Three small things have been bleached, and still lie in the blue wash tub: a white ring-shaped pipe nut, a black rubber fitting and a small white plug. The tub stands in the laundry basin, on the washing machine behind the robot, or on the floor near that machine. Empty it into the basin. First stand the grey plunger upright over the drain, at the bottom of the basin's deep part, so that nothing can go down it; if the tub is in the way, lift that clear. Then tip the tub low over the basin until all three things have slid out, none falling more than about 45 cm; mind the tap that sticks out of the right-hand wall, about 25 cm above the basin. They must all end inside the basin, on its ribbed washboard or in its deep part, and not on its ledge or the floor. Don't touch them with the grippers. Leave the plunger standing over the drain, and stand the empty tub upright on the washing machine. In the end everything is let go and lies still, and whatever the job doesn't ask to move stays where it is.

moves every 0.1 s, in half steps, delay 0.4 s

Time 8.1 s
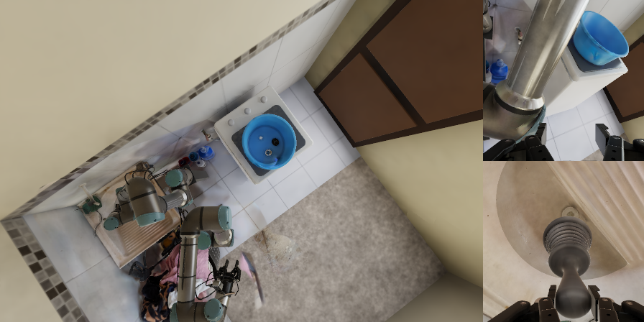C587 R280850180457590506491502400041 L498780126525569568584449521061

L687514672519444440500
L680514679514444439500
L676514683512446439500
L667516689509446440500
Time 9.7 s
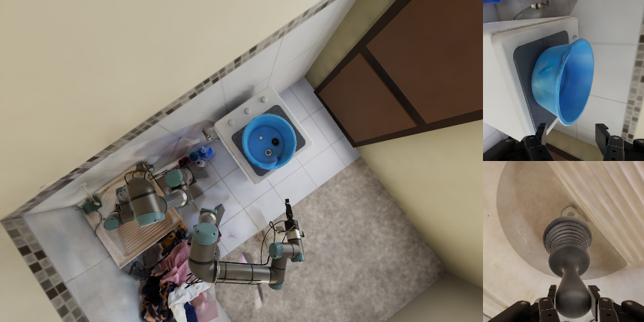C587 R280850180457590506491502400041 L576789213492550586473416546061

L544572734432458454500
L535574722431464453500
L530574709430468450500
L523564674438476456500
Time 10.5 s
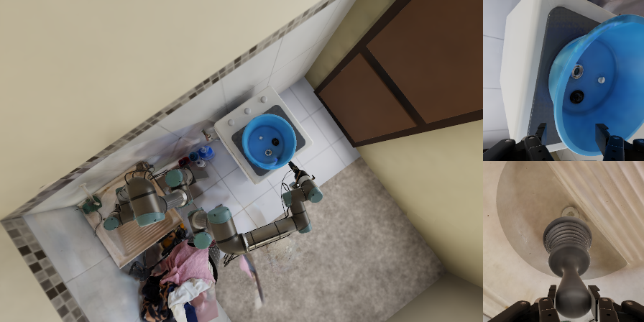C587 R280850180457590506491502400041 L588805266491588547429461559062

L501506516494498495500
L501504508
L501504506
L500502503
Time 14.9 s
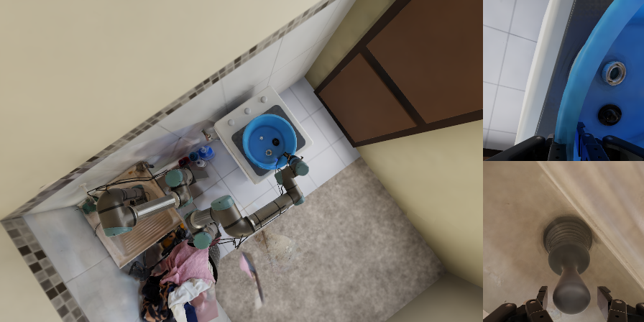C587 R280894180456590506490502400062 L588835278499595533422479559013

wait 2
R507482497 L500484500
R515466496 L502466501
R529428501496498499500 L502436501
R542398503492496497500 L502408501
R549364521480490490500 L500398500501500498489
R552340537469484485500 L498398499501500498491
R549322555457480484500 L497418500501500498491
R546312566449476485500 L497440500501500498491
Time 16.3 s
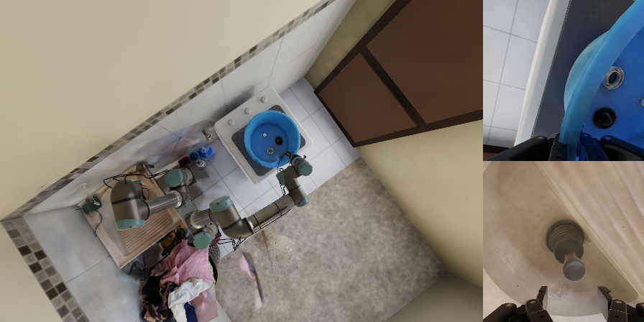C587 R287869184462592491497489401062 L588821278499595532422479559009

R519288548478482504500 L500492500
R516278543486482502500 L500494500
R515268538494482501500 L500496500
R513260534501482498500
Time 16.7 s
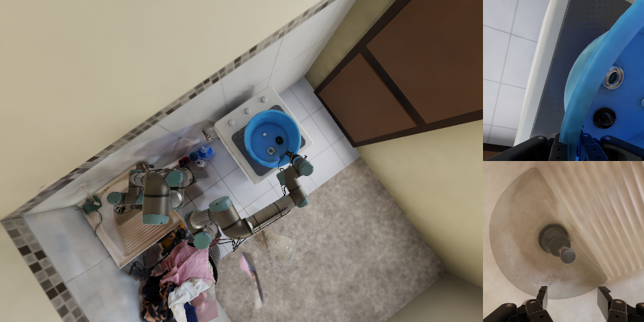C587 R290849192467590471505471404062 L588819278499595532422479559009

R511254530507482497500
R509250526512480497500
R505248524516480494500
R502248524520480492500
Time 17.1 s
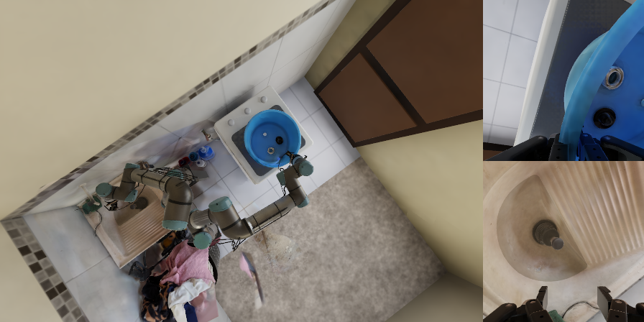C587 R292820198469587462513464407062 L588818278500595533422479559009

R499250522523480489500
R495252521524478488500
R490254520524478488500
R488256521524478488500
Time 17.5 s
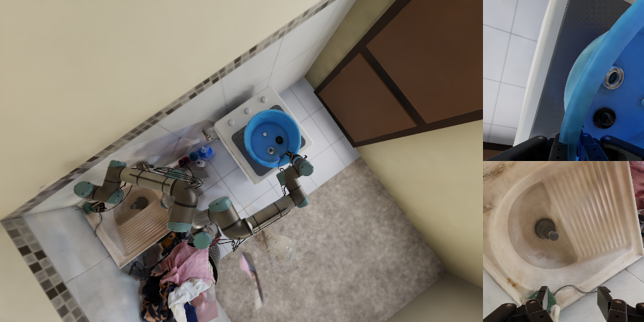C587 R292790202473589464520469407062 L588818278500594533422479559009

R484272518524480488500
R484288518523480489500
R487328515519484491500
R489364512516486492500
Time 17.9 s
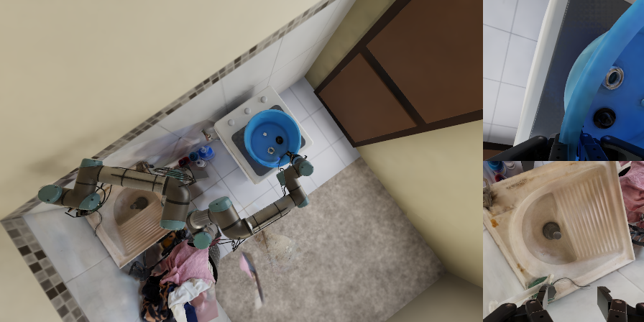C587 R291760204480594471527477407062 L588818278500594533422479559009

R493410507509490494500
R496446505505494496500
R499472502
R500486500
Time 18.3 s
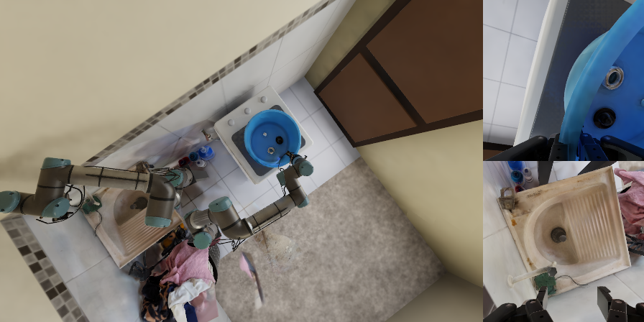C587 R289735206486597478533484407062 L588818278500594533422479559009

R500494500
hold
hold
hold
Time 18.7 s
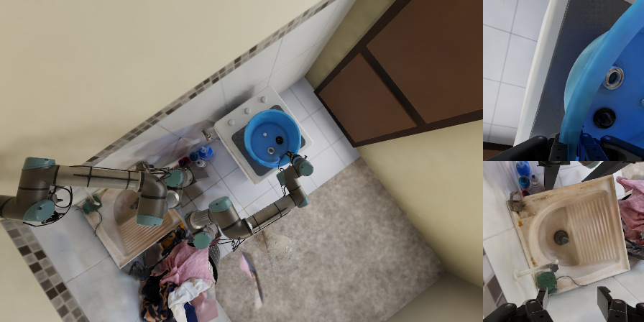C587 R288729207488597480535485408062 L588818278500594533422479559009

hold
hold
L498488479
L496476455
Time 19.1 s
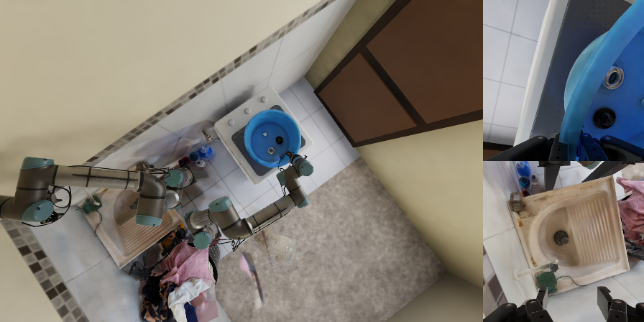C587 R288728207488597480535485408062 L588818278500594533422479559009

L487454405500502503491
L482432361
L472424317500506503491
L465420285500510503491
L457424262499514504491
L453430250499518504491
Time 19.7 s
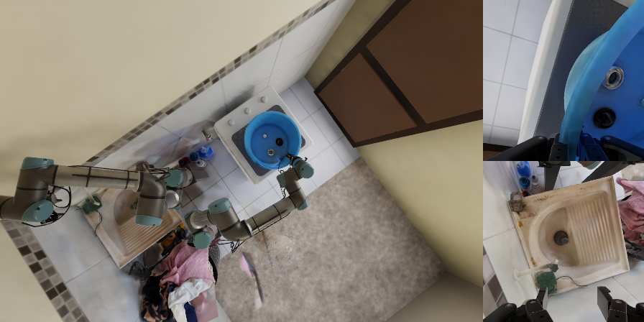C587 R288729207488597480535485408062 L588815271499595533423479560009

L448438243498522503491
L445444241498524503491
L441450240496526505491
L439454239496528505491
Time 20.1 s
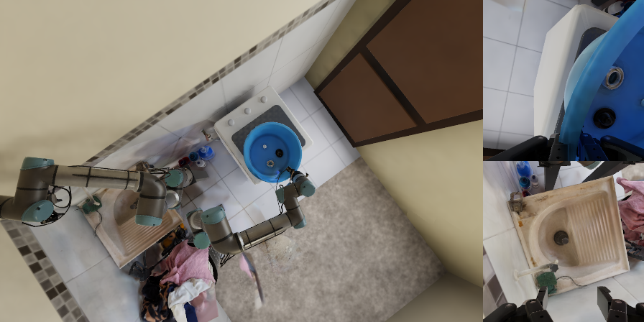C587 R288729207488597480535485408062 L585807249499595532425478562009

L434458238496530505491
L432460239498530503491
L429464239498532503491
L426466240497534500491
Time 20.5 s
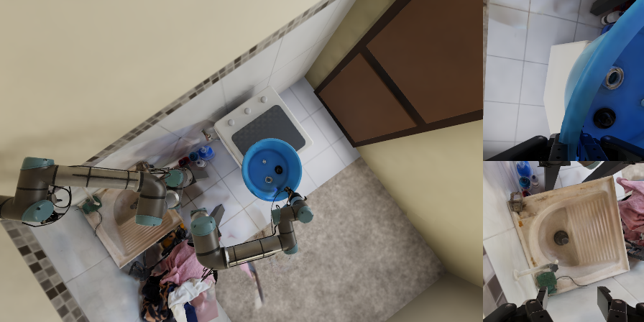C587 R288729207488597480535485408062 L578800214500595531433477570009

L422468242497536500491
L418470244497536500491
L414470246497538500491
L411472246497540500491
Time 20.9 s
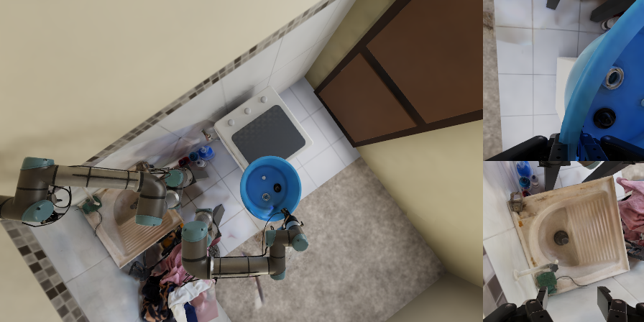C587 R288729207488597480535485408062 L571795182503595530443477579009

L406474247496542499491
L402474249496542499491
L395474252496544499491
L391476254496544499491
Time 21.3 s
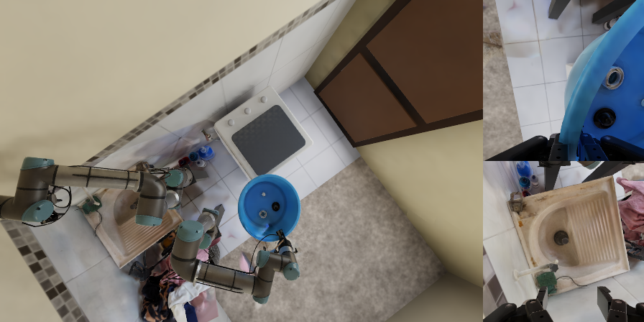C587 R288729207488597480535485408062 L562791151507596528456478587009

L384476257496546499491
L380476259494546498491
L373478263494546498491
L366478265494548498491
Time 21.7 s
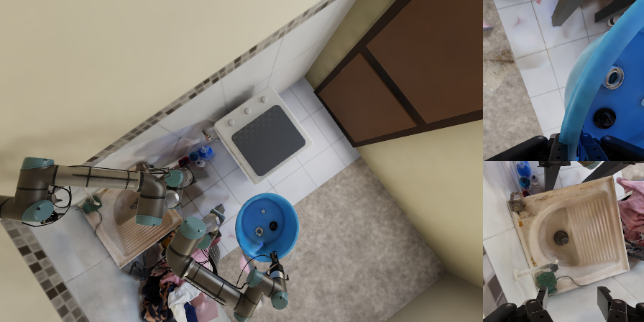C587 R288729207488597480535485408062 L550788120512596525472480594009

L358476270494548498491
L351476272494548498491
L341476279494548498491
L335478285494548498491
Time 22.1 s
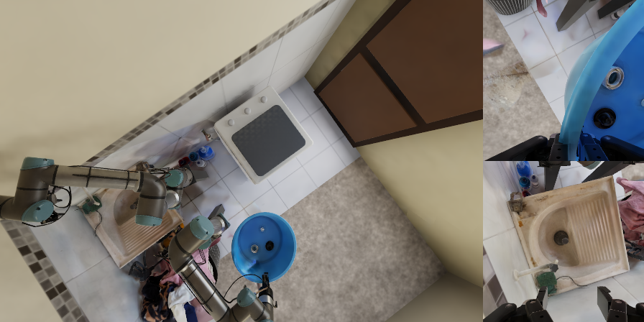C587 R288729207488597480535485408062 L536786091517596520490481598009

L323480294494548498491
L314482300493548500491
L302484313494546501491
L293484322494544501491
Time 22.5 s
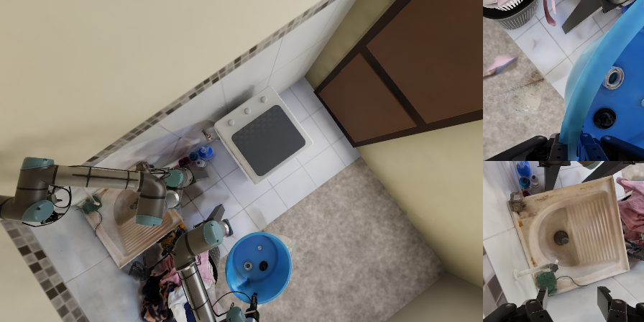C587 R288729207488597480535485408062 L519783064521597514510484598009

L282486338494542501491
L272488351496538502491
L261490370496536502491
L253490384496534502491
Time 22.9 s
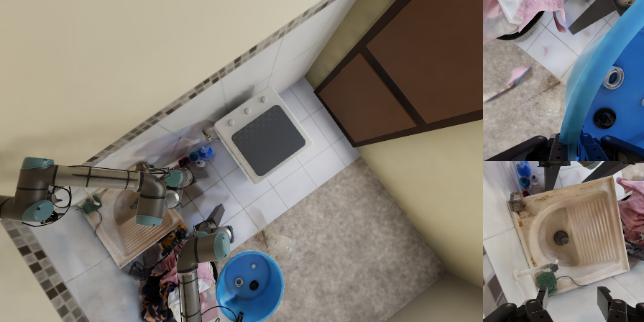C587 R288729207488597480535485408062 L497782040524597507529486595009

L244490404495532504491
L239490421496530505491
L234490444495528506491
L230490464497528508491
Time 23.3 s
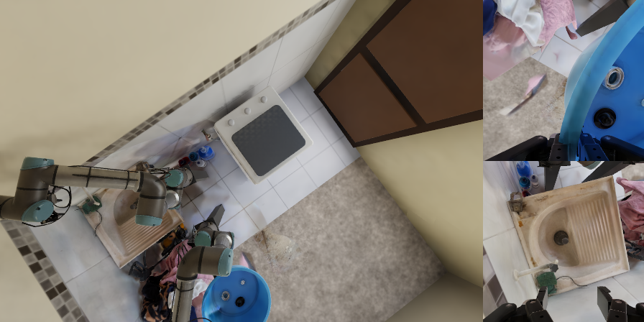C587 R288729207488597480535485408062 L473780024524597502542488590009

L229490490496526509491
L228490511496524509491
L231488538496522512491
L236486559496520512491
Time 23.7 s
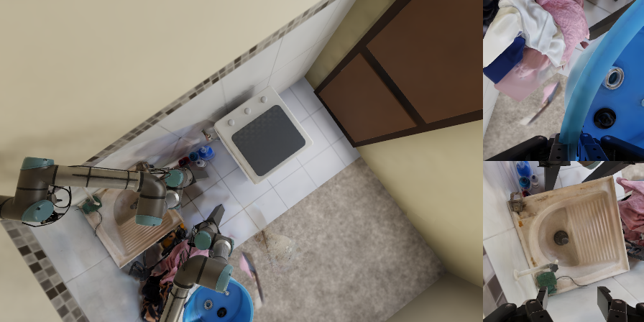C587 R288729207488597480535485408062 L439779012522598497555491583009

L242486585498520513491
L249484605498518513491
L260486628498518513491
L268486644498518513491
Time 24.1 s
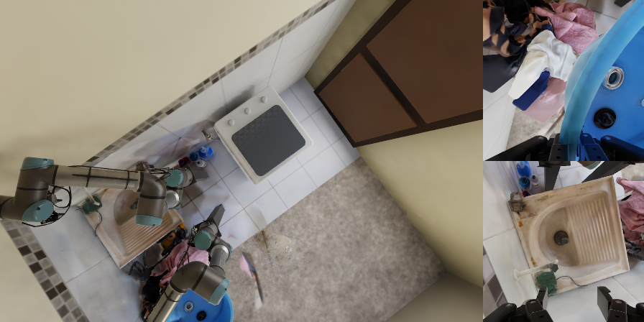C587 R288729207488597480535485408062 L406778014517598493563494577009

L281486660497520515491
L289486673497520515491
L299490683497520515491
L305492692496520516491
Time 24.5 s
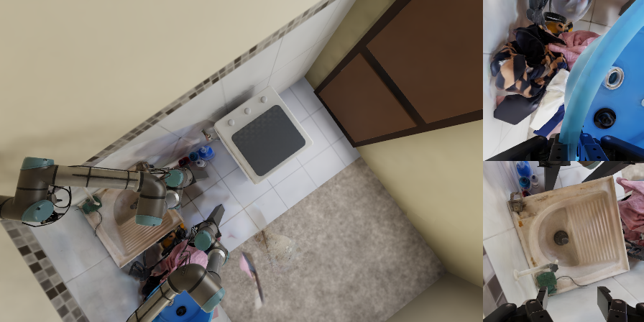C587 R288729207488597480535485408062 L376777026511599491569498572009

L313496698496522516491
L317500703496522519491
L322504707495524521491
L323510708495524524491
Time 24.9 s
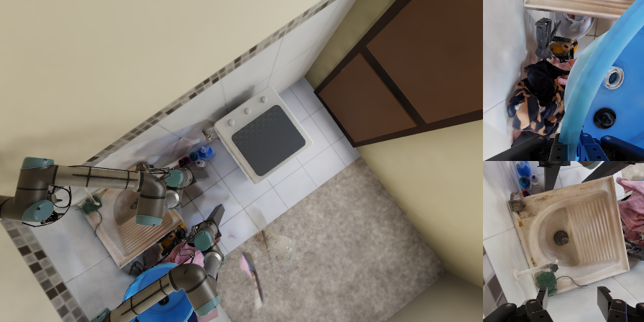C587 R288729207488597480535485408062 L351776047505599489575504566009

L323516708493526527491
L323522708491528530491
L323530708487530535491
L322540707485530538491
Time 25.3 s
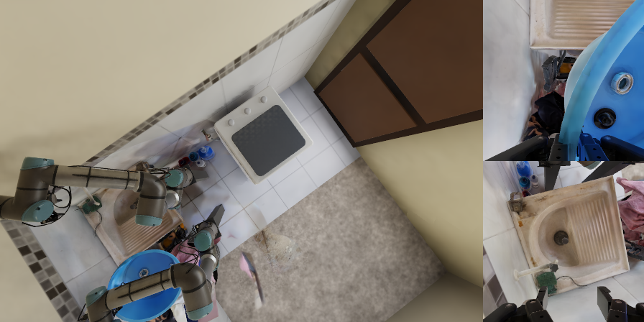C587 R288729207488597480535485408062 L328776070496599487580511558009

L323548705483532544491
L324554703479532549491
L334560696476532557491
L343562690474530563491
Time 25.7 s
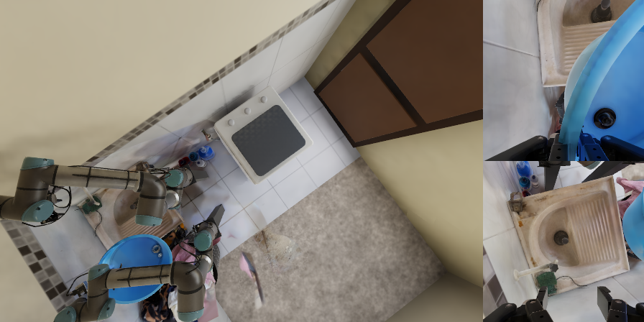C587 R288729207488597480535485408062 L307779095482597484584524548009

L368554666475526566491
L393548645477522567491
L426534609480514559491
L453522579485510551491
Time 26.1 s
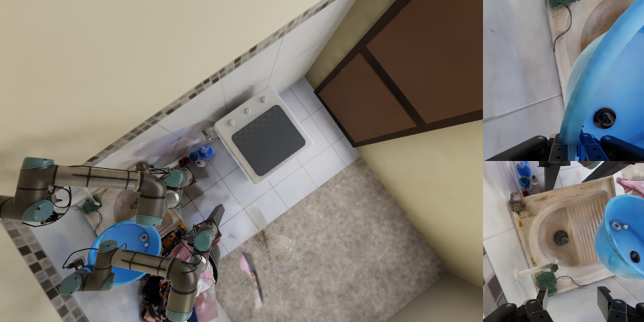C587 R288729207488597480535485408062 L288785116463590480583542535009

L475512548490506535491
L487506528495502521491
L495502514496502512491
L498502506498500506491
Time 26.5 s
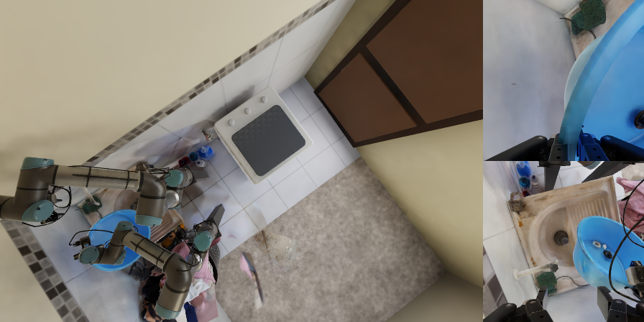C587 R288729207488597480535485408062 L273791135436573476570568521009

hold
hold
hold
hold
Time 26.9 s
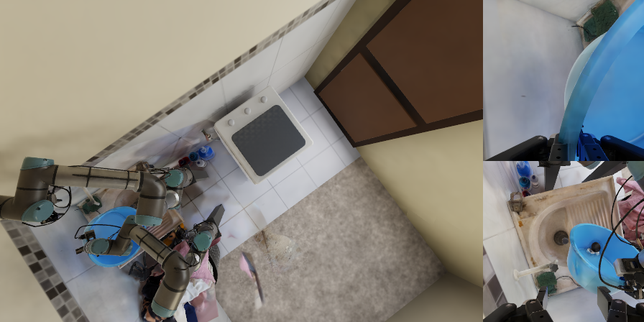C587 R288729207488597480535485408062 L271792138430566475564575519009

hold
hold
L503494502502502504491
L506490502503502510491
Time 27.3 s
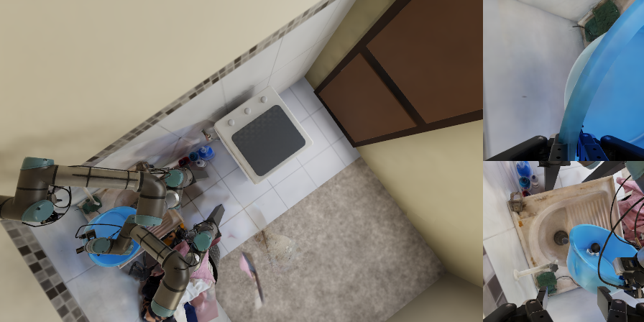C587 R288729207488597480535485408062 L271792138429566475563575518009

L515482503505506521491
L525472503506508529491
L536466499509508539491
L543464494510508544491
L551464487513508547491
L557464482513508547491
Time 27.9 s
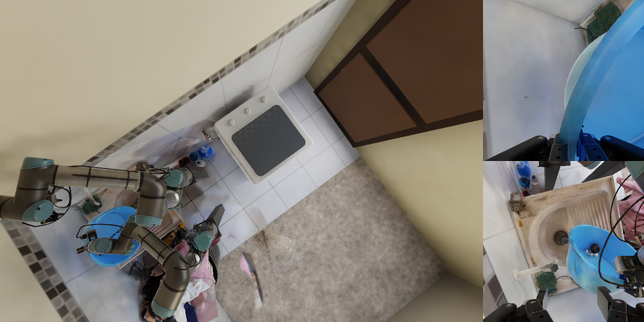C587 R288729207488597480535485408062 L272792139426563476561577519009

L562466476515508548491
L567468469515506548491
L568470467514506545491
L569472466514506542491
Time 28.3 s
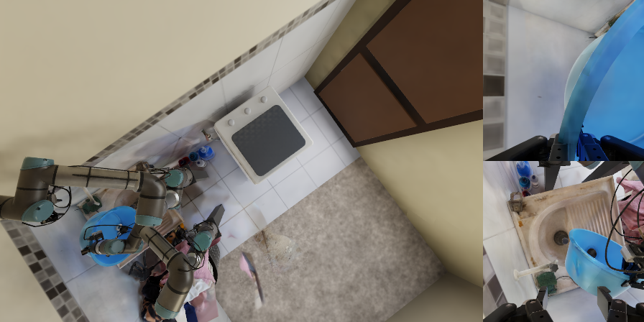C587 R288729207488597480535485408062 L276788138416551481547586520009

L565474465510506537491
L562476466510506534491
L559476466508506530491
L557478469506506529491
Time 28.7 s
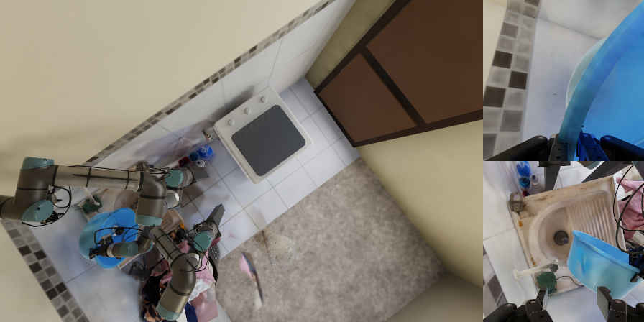C587 R288729207488597480535485408062 L285784135406533487529593525009

L553478471506506529491
L551478473506506529491
L550480475507506527491
L549482476506506526491
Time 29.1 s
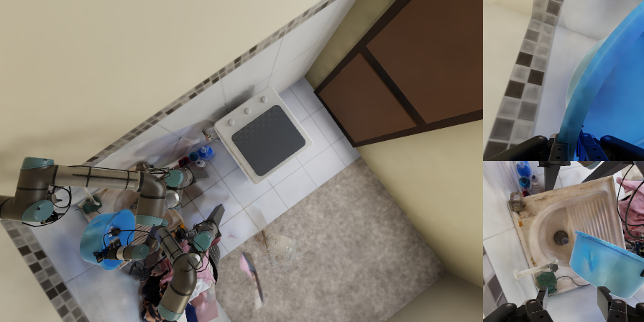C587 R288729207488597480535485408062 L291782131403521490518594528009

L546482477506506526491
L545482478506506526491
L544482480506508526491
L543482482506508526491
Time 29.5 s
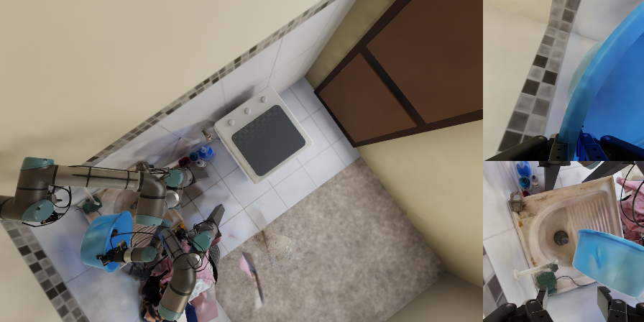C587 R288729207488597480535485408062 L298779128401508493506595530009

L542482483505508528491
L541484485505508528491
L541484485506508529491
L539484486506508529491
